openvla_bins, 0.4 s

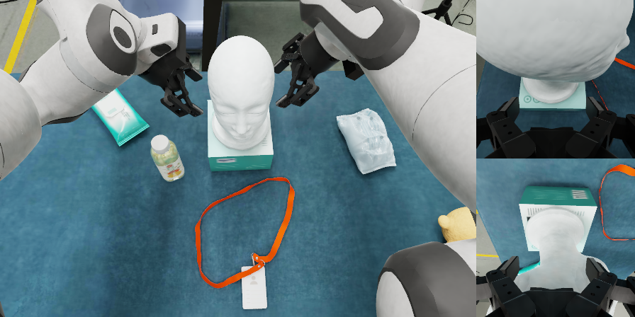R 88 -156 742, -54 38 76, 6 91 -41, 83. L -87 -138 736, 53 32 78, 6 91 -41, 83. Camera 861, 0 -40 -91

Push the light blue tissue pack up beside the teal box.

129 128 128 128 128 128 249 128 128 128 128 128 128 249
